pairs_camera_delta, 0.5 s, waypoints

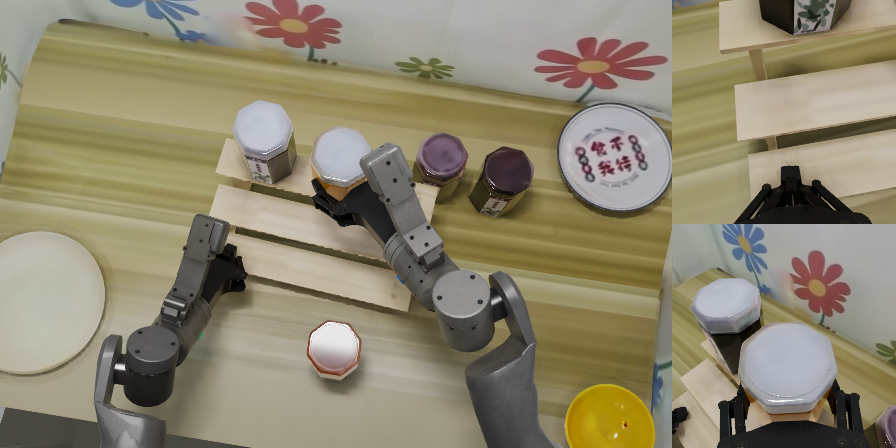R 11 -66 884, -48 -62 62, 85 -51 14, 70. L -152 38 1015, 24 -50 83, 95 31 -9, 0. Camera 1042, 0 -27 -96

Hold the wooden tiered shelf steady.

R: position x=-2 y=+2 z=+14 rotation rx=+0.4 ry=-0.2 rz=+0.1 grip=-13 | L: position x=+1 y=+2 z=+2 rotation rx=-0.3 ry=+0.0 rz=+0.1
